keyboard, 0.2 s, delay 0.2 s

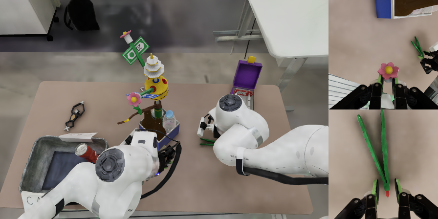R 273 937 389, 20 98 1, 23 -6 97, 34. L 12 785 258, 36 88 31, 67 -48 56, 19. Camera 952, 0 86 51, 100 0 0

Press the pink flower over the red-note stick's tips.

R> a3 r19 s1 x1 L> x18
